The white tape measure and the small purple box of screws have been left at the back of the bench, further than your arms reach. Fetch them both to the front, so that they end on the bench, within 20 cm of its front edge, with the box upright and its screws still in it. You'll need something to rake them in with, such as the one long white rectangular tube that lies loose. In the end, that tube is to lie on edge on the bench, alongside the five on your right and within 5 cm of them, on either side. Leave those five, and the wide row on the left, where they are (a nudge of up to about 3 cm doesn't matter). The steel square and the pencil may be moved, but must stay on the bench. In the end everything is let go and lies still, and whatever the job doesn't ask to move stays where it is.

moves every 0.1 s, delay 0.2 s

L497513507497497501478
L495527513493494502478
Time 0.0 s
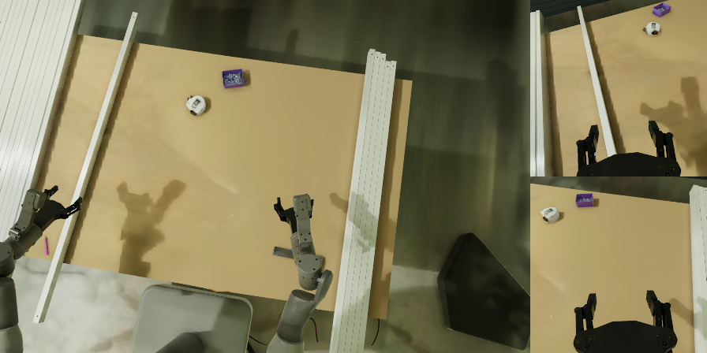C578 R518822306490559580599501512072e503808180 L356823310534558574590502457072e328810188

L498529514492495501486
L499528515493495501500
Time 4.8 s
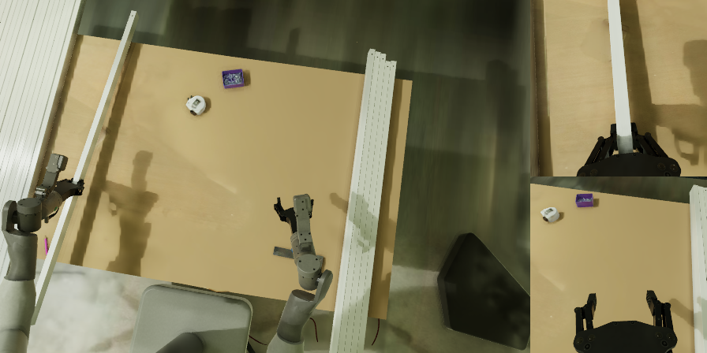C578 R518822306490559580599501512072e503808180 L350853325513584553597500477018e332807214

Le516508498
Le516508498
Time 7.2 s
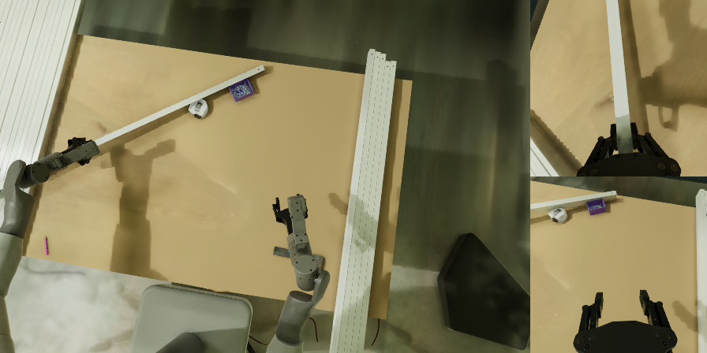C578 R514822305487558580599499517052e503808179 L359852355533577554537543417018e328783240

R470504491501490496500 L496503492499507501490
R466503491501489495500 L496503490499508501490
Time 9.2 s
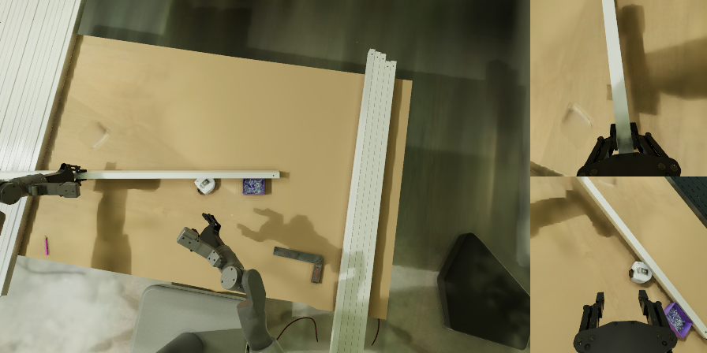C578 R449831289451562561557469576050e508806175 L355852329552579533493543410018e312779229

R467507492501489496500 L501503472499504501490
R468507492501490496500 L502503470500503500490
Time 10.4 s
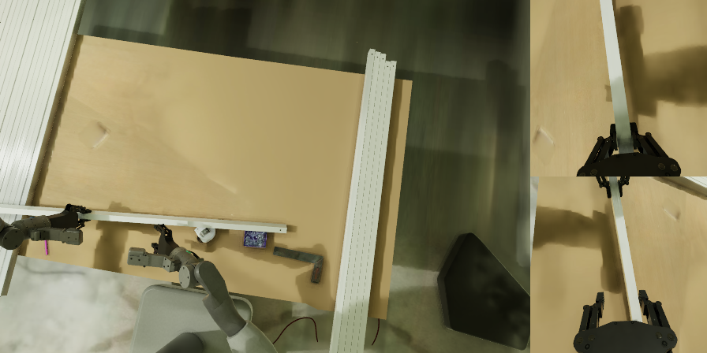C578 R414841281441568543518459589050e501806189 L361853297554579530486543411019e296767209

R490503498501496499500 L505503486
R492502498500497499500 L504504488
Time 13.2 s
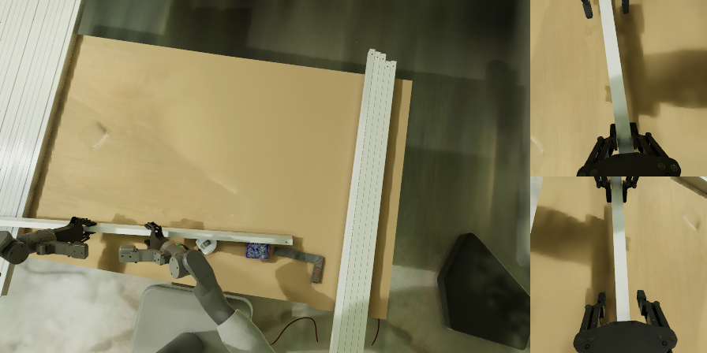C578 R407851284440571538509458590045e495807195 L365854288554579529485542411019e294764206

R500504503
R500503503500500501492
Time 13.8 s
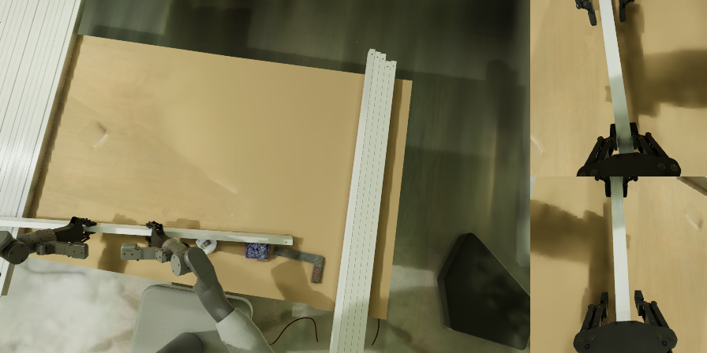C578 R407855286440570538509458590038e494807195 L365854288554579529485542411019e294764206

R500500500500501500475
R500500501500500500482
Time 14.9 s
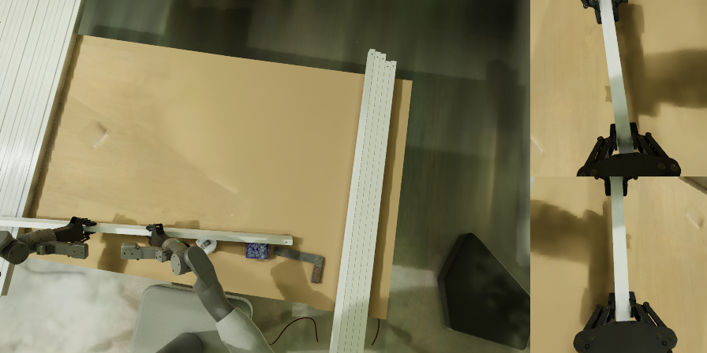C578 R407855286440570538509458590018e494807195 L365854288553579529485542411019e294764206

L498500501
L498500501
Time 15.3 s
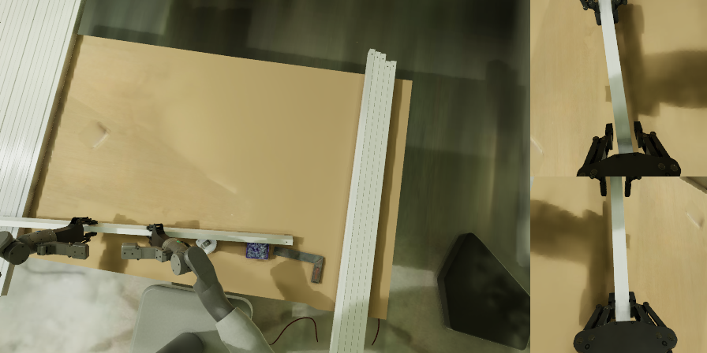C578 R407855286440570538509458590018e494807195 L365854288553580529485542410031e294764206

L496491497500500500519
L493481493500500500519
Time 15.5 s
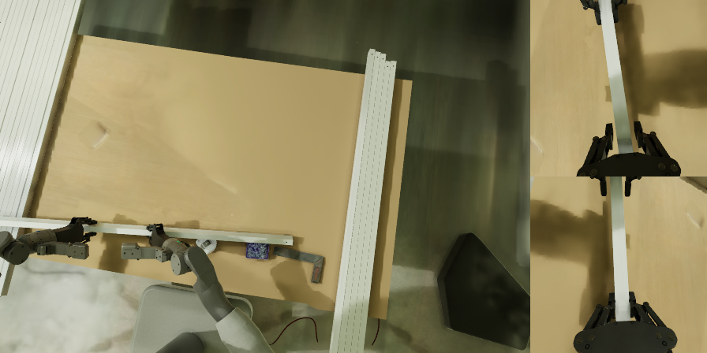C578 R407855286440570538509458590018e494807195 L365854288553580529485542410031e293763206

R500494500 L490473489500500500526
R500489500500500498490 L489468489501500500517
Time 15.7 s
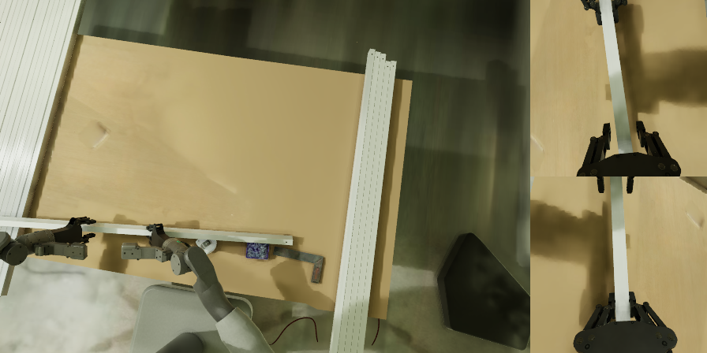C578 R407855286440570538509458590018e494807195 L364852287553580528486542410043e293760206

R501487501 L489469490501501500510
R509485502501502497490 L490469489501501500509
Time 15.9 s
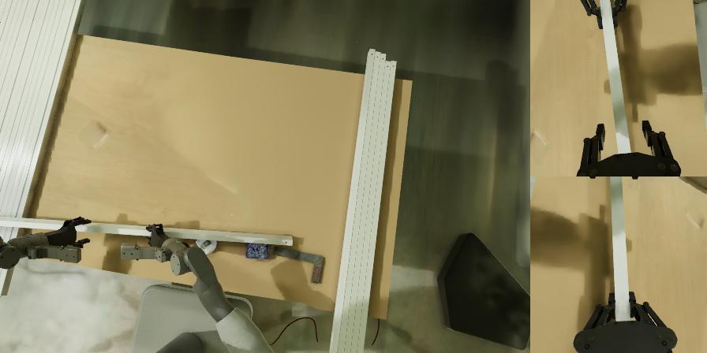C578 R407854285440571538509459591018e494807196 L362846284553580528486541410059e291754204

R517484500500504497490 L489467489501500501508
R519483501501505497490 L489470488500500501505
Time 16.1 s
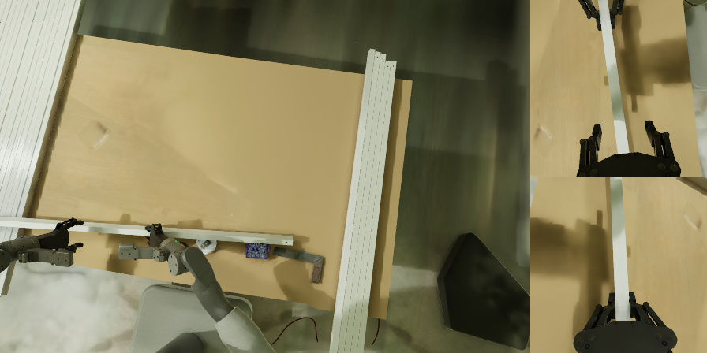C578 R408851285442572538509459591018e495806196 L359838282554579529486542410067e290743201

R526489501501507499490 L491476489
R533496499500508500490 L492481491
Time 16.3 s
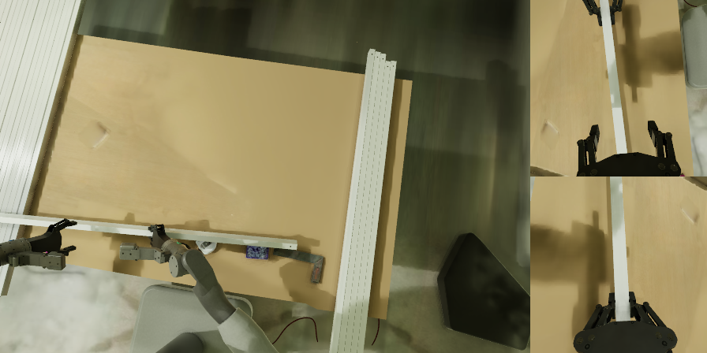C578 R412848285445573541511458590018e498806195 L356832279553579529486542410071e291735199

R539501497500510499490 L493482492
R525500499500506500490 L496488495
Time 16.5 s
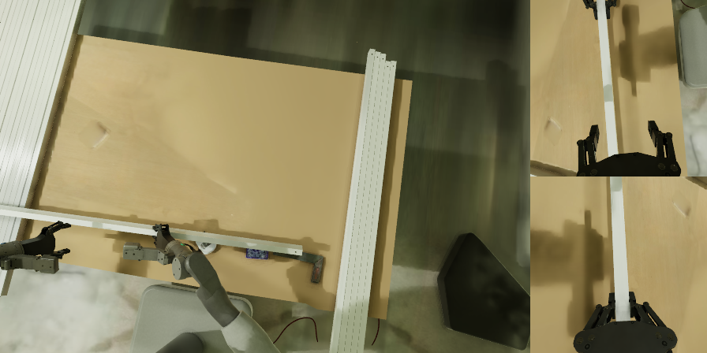C578 R418847285448573543516458590018e501805192 L355828277553580529486542410071e292729197

R524500498500506500490 L498492497
R531499498500508500490 L499493497
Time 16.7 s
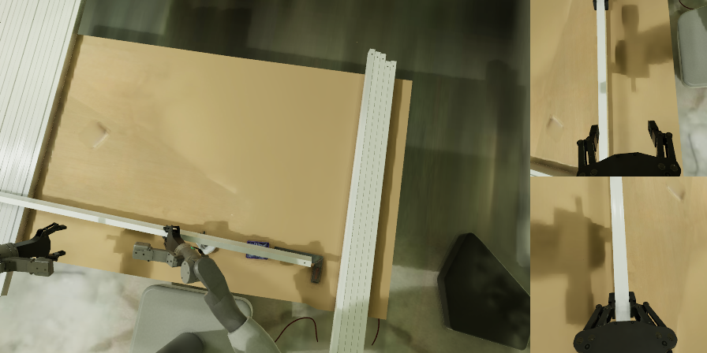C578 R423847285450574546520458589018e503805189 L354825277553580529486542410071e292726196

R539501498500510500490 L498493497
R525501499500506500490 L499495498
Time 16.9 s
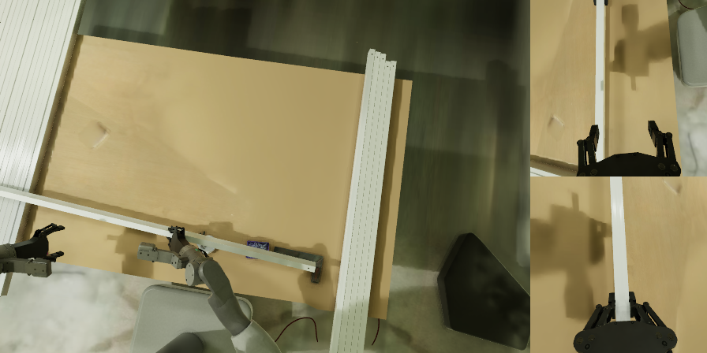C578 R428846284452573548524458588018e505805186 L353824276553580529486542410071e293724196

R525501498500506500490 L501498499
R532499498501508500490
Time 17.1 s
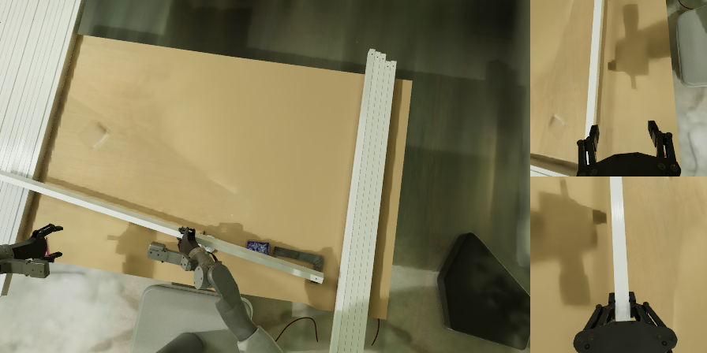C578 R436847283456574551530459586018e508805182 L353823276553580529486542410071e293722195

R540500498500510499490
R525501498500506499490 Le497506496
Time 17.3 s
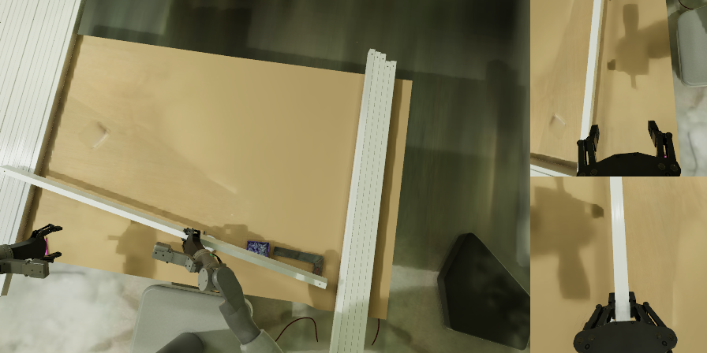C578 R439847283457573553533458585018e509805180 L353822276553580529486542410071e293722195

R525500498500506500490 Le497507495
R532499498500508500490
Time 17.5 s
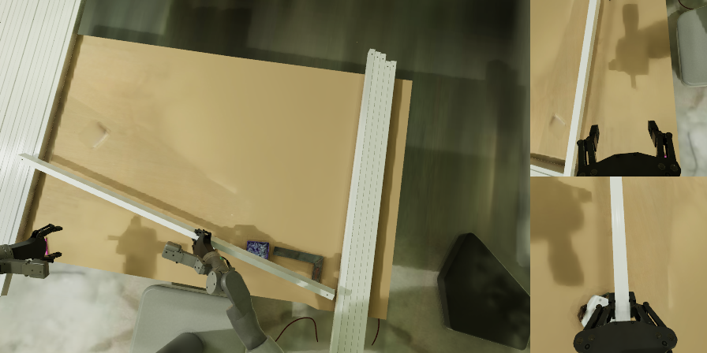C578 R447847283461574555538458583018e511804176 L353822275553580529486542410071e293722194

R541500498501510499490
R526500498501507500490
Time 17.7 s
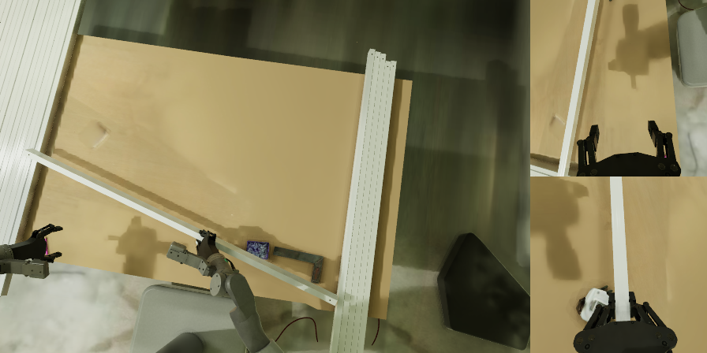C578 R451847282463574557541459581018e512803173 L353822275553579529486542410071e293724194

R525501497500507500490
R531500498500508500490
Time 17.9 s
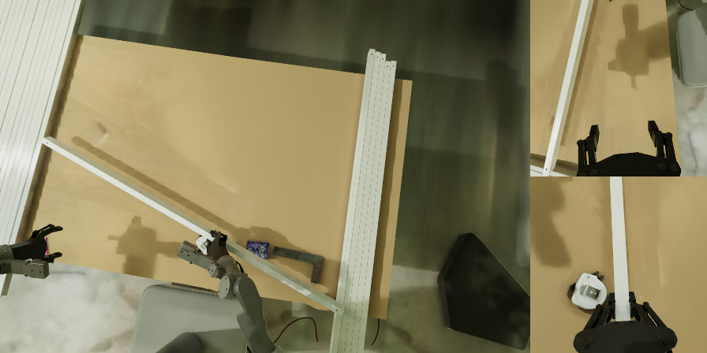C578 R460847281467573560547458578018e514802169 L353822275553579529486542410071e293724194

R540500498500510499490
R526500498500506499490
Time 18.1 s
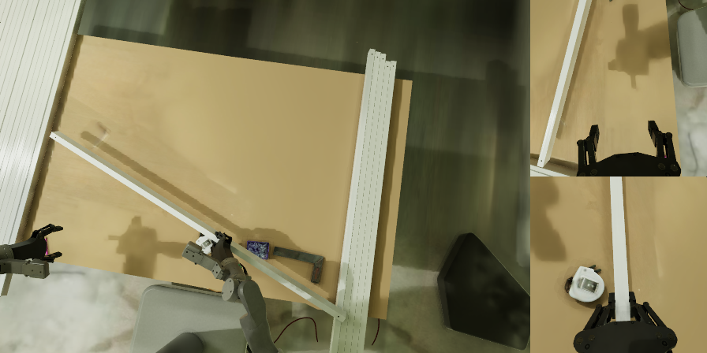C578 R463847281469573561550458576018e515802167 L353822276553579529486542410071e293724194

R526500498500506499490 Le498506496
R532500498500508500490 Le498506496
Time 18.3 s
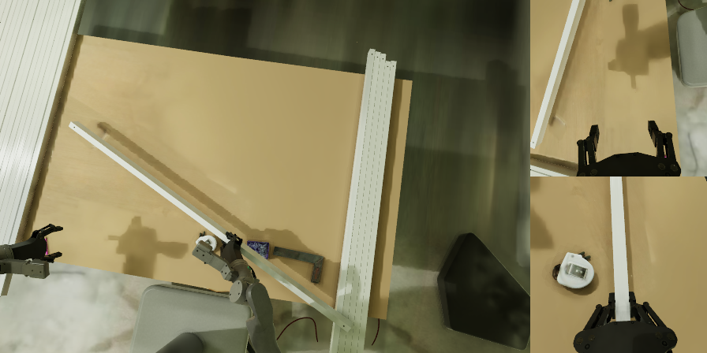C578 R470847280473573562555458573018e516801164 L353822275553579529486542410071e292724194

R540500498500510499490
R526500498500506500490
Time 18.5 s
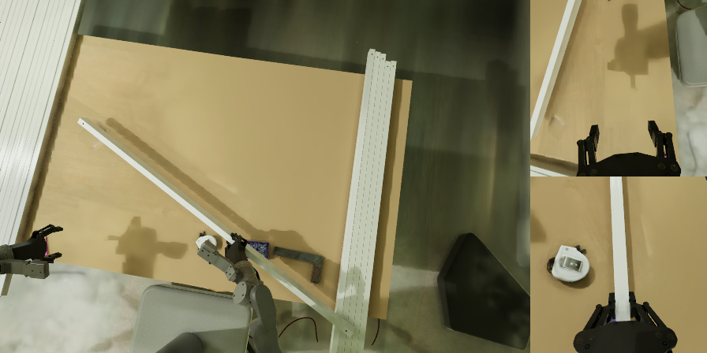C578 R475847280476573563558458570018e516800162 L353823275553580529486542410071e292725193

R526500498500506500490
R533500498500508500490
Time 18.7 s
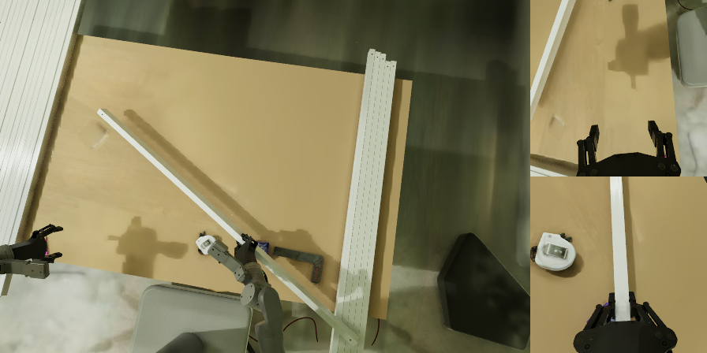C578 R481847279480574565562458567018e517800159 L353823275553580529486542410071e292725193

R541500498500510499490
R527500498500507500490
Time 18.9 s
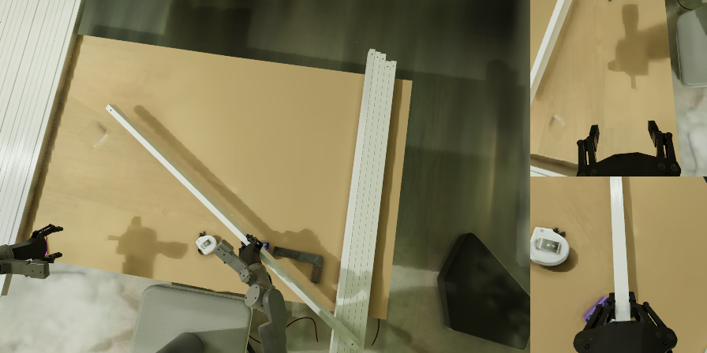C578 R488847279483573566566459563018e517799157 L353822276553579529486542410071e292725193

R527500497499507501490
R533501497498508502490
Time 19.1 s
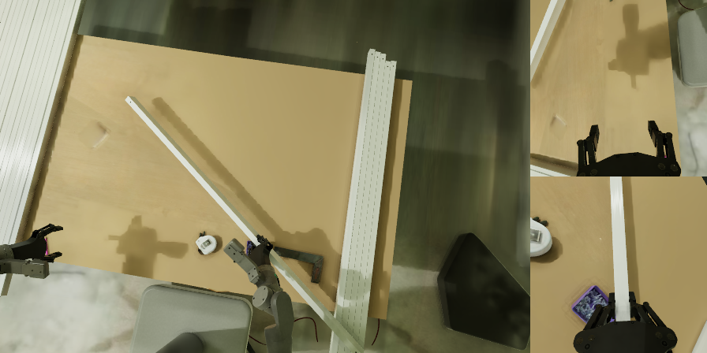C578 R493847278486574566569459560018e517799156 L353822276553579529486542410071e292725193

R541501497497510502490
R527500498498506501490 Le498505497
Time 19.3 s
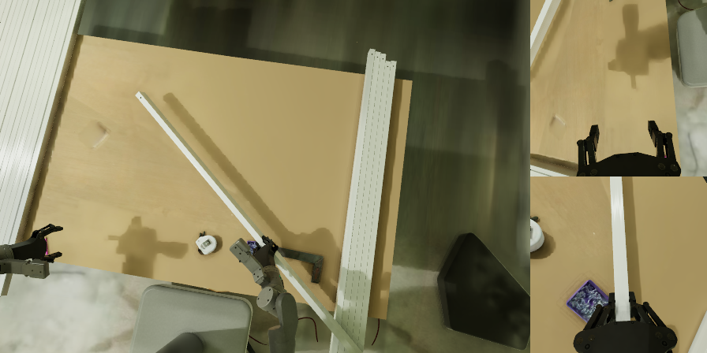C578 R498847278488574566572461557018e517798154 L353822275553579529486542410071e292725193

R527499498498506502490 Le498505496
R532500497497508504490
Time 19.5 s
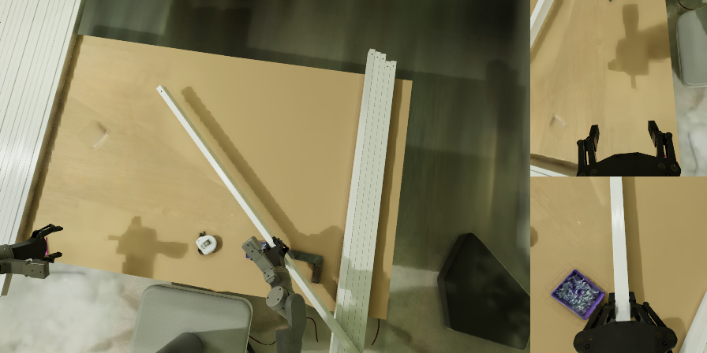C578 R505847277491575565576463553018e518798154 L353822275553580529486542410071e292726193

R542500497497510504490
R527500498498506503490
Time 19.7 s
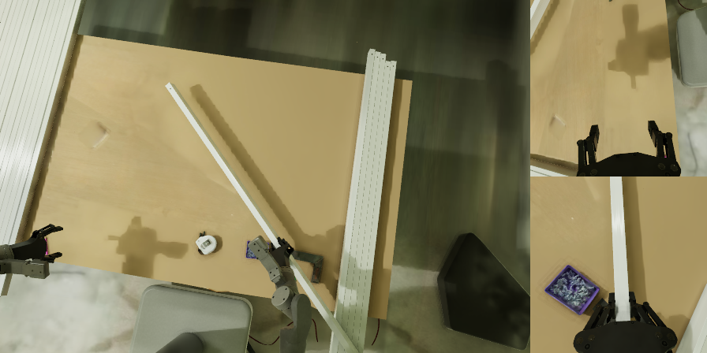C578 R511847276492576564580467549018e518797154 L353822275553579529486542410071e292727192

R527499499498507503490
R532499498498508505490
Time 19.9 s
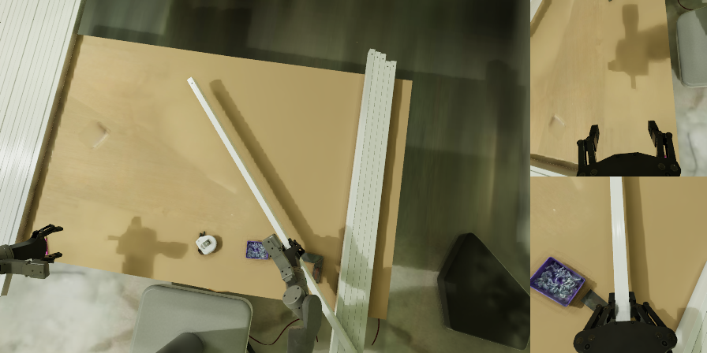C578 R518847276494577563584470546018e519797154 L353822275553580529486542410071e292727192

R542497499498510505490
R528498499499506503490
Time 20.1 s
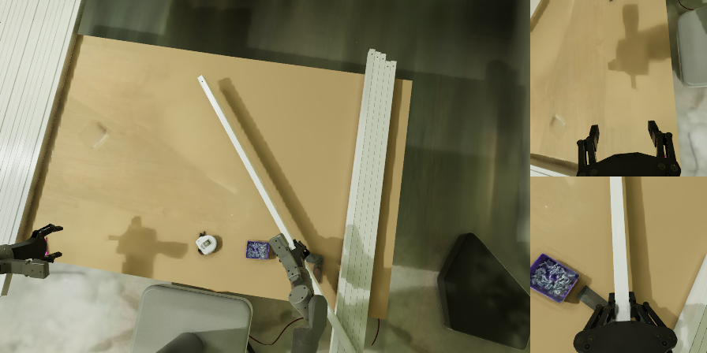C578 R523848275494578562587474542018e519797154 L353822276553579529486542410071e292727192

R528498500499507504490
R532499498498508506490
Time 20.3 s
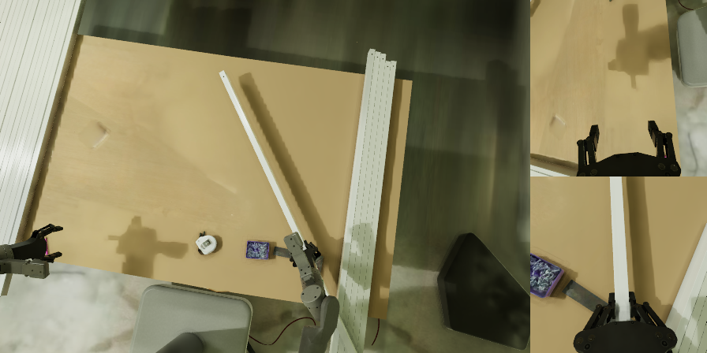C578 R529847274495579561590477537018e520796155 L353822275553579529486542410071e292727192

R542497498498510506490
R527497500499507504490
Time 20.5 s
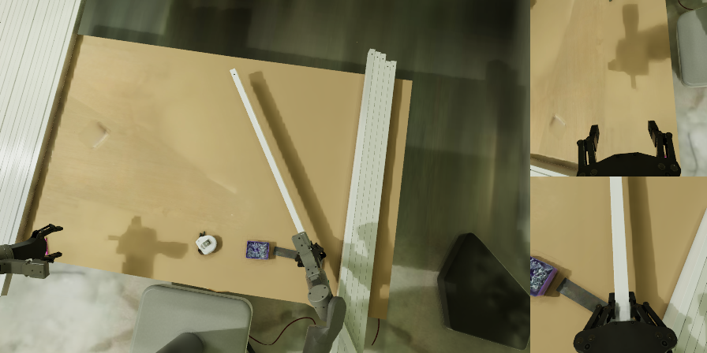C578 R535848274494580560593482533018e521796156 L353822275553579529486542410071e292727192

R527497500499507504490
R532498499499508505490
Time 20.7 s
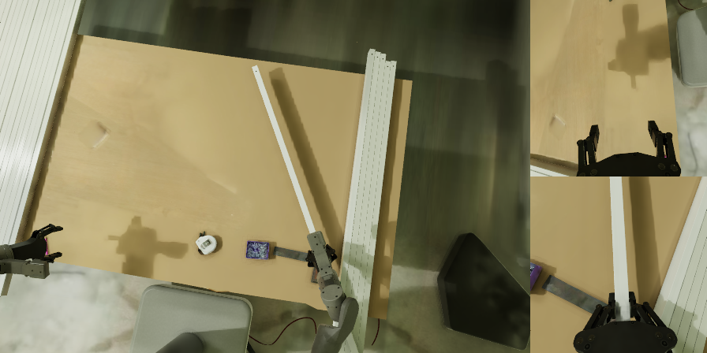C578 R540848273494580560595485529018e521795157 L353822275553579529486542410071e292727192

R542497498499510505490 Le499505497
R527497499499506504490 Le498505497
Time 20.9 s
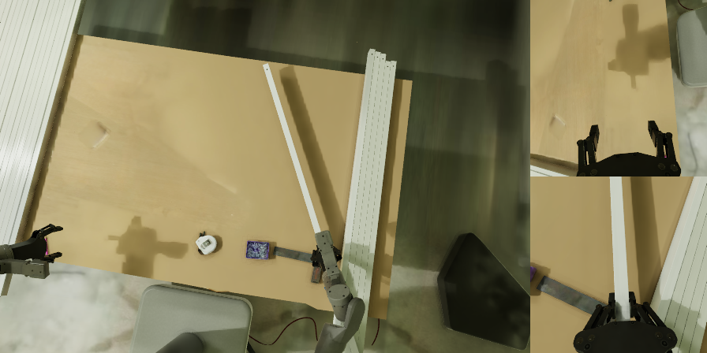C578 R544848273494581559596489525018e522795158 L353822275553579529486542410071e291727192

R527497499500506503490
R533498499500508504490
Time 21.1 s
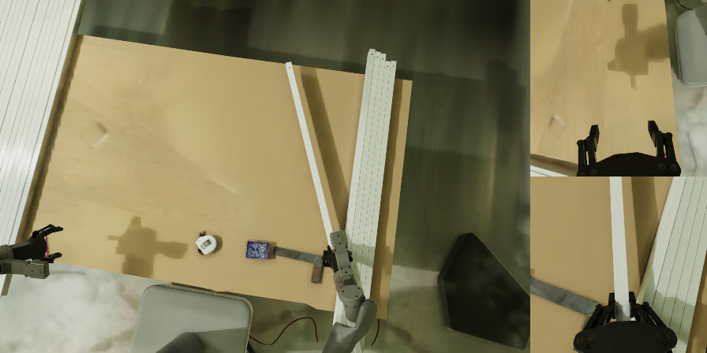C578 R552848272495581558598493518018e523794160 L353822275553580529486542410071e291728192

R541497498500510504490
R526496500500506502490
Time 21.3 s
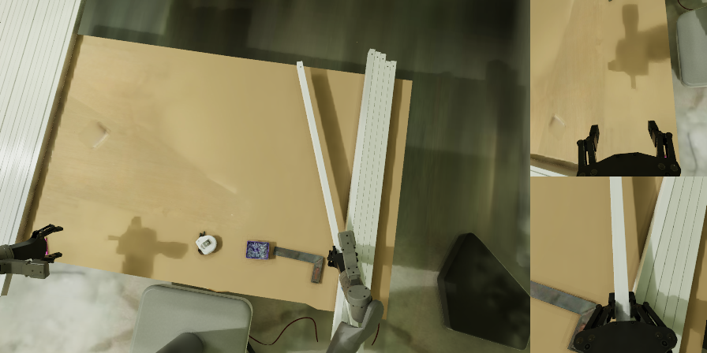C578 R556848272495581558599496515018e524793161 L353823275553580529486542410071e291728191

R526496500501506501490
R532497498501508502490
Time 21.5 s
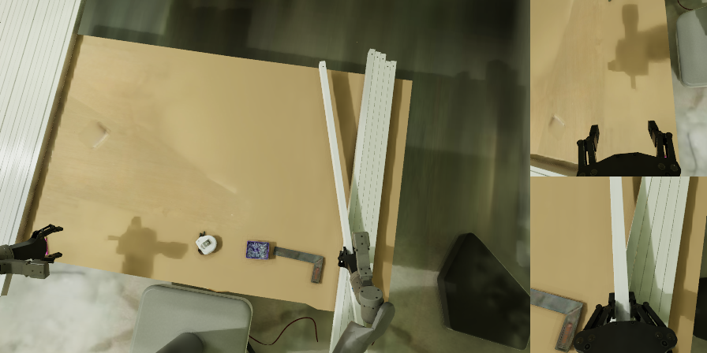C578 R563848271497581558600498509018e525793163 L353822275553580529486542410071e291728191

R540497497500510501490
R527496500501506500490
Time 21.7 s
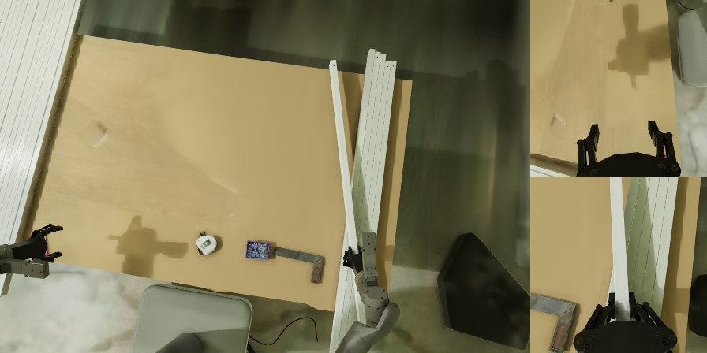C578 R568848270498581558600500504018e526792165 L353822276553579529486542410071e291728191

R526496500501506500490
R533498498500508500490
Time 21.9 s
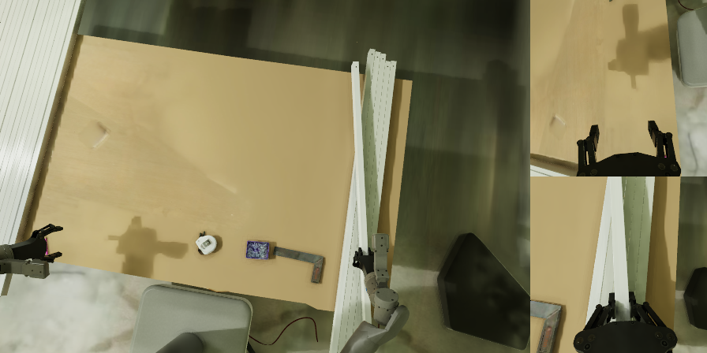C578 R576848270502581558600500497018e527791167 L353822275553579529486542410071e291728191

R540497498500510499490
R526496500501506499490
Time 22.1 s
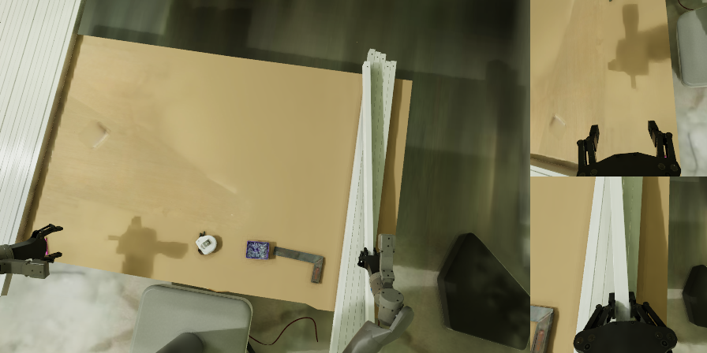C578 R582849269504581558600501492018e527790169 L353822275553579529486542410071e291728191

R516507500501504500490
R514517500500503500490
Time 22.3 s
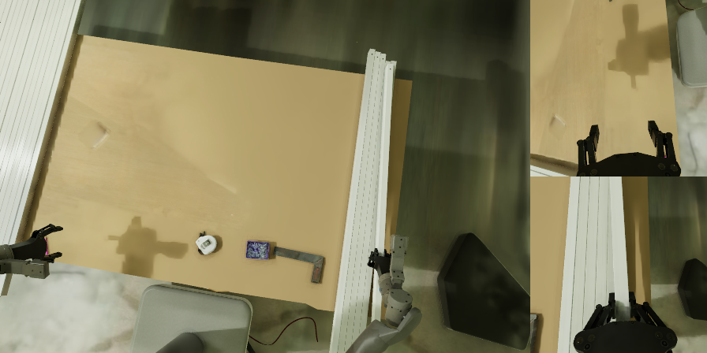C578 R588848269508581558599500486018e528789172 L353822275553579529486542410071e291728191

R513519499500503500490
R507510501
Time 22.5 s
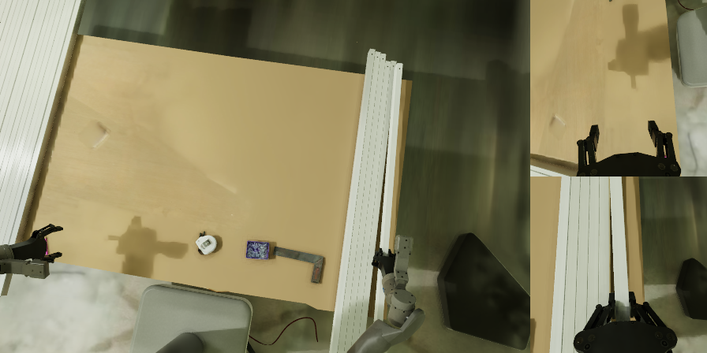C578 R590850268509581558599500485018e528789173 L353822275553579529486542410071e291728191

R503509501
R501510502 Le499505497
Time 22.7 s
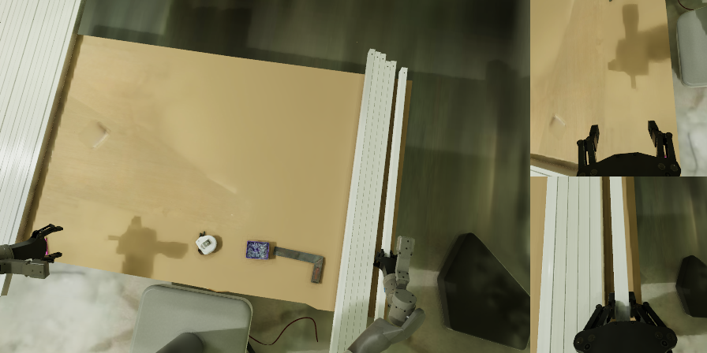C578 R592854268510581558599500483018e528789175 L353822275553579529486542410071e291728191

R500511501 Le499505497
R501508501
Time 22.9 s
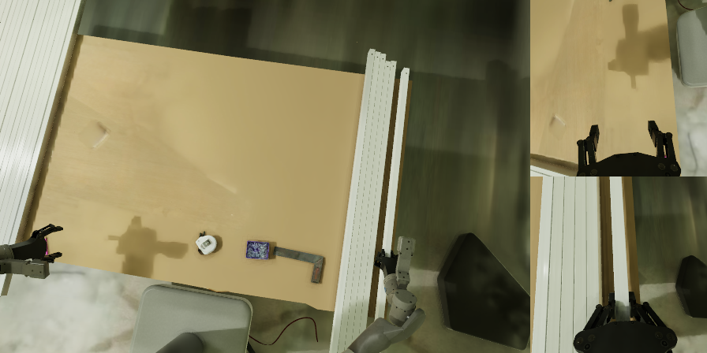C578 R592857268510581558599500483018e528789176 L353823275553580529486542410071e291729191

R501506501
R501506501
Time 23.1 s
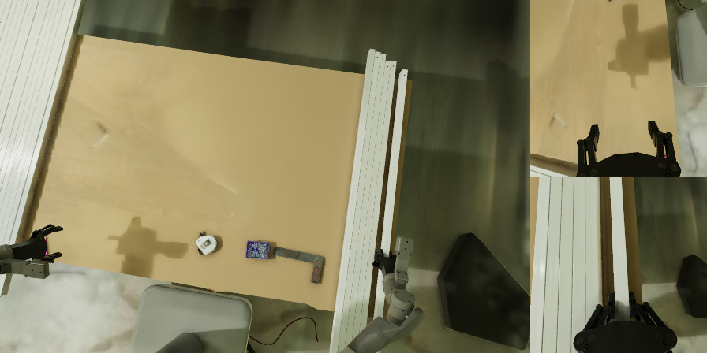C578 R592858268510581558599500483018e527789177 L353822275553580529486542410071e291729191

R501506501
R501506501
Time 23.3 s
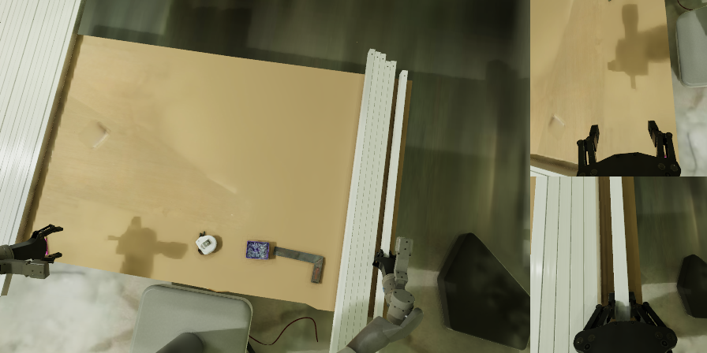C578 R592860268510581558599500483018e527789178 L353823275553580529486542410071e291729191

R500504501
R500502500
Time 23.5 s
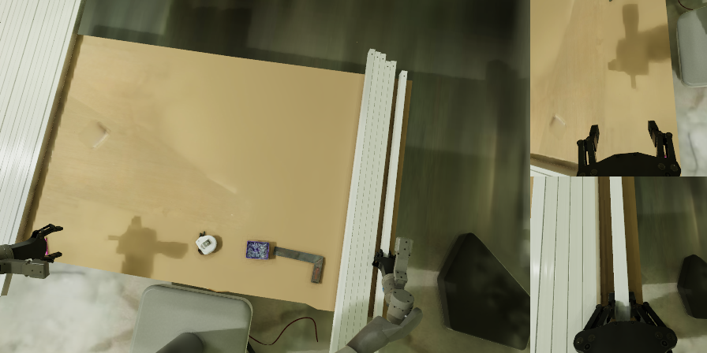C578 R592861268510581558599500483018e527789178 L353822276553579529486542410071e291729191

hold
hold
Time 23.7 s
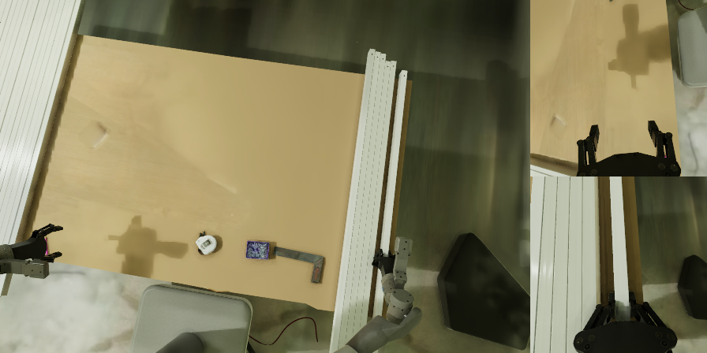C578 R592861269510581558599500483018e527790179 L353822276553579529486542410071e291729191

hold
R500501500500500500514
R500501500500501500507
R500501500500501500505
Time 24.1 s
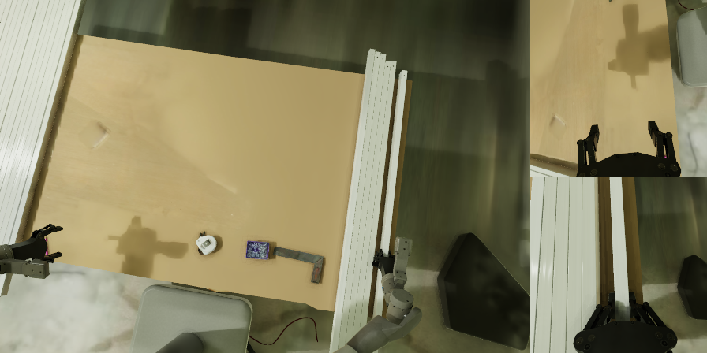C578 R593861269510581558599500483018e527790179 L353822275553579529486542410071e291729191

hold
hold
